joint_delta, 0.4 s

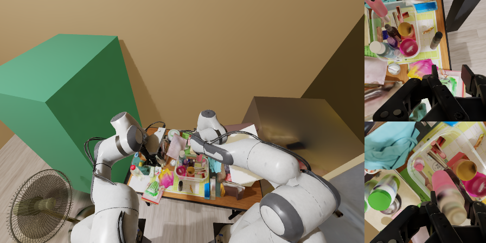R joints 46 -12 -21 -136 -5 124 -19, 421 -112 248, -2 0 -100, -72 69 2, 38. L joints 28 -53 -31 -147 -48 88 -66, 286 118 352, -9 -43 -90, -98 20 0, 39. Camera -102 -3 1123, 66 2 -75, 5 -100 2

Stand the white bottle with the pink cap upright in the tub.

R493398534378457528570463 L500500500500500500500501
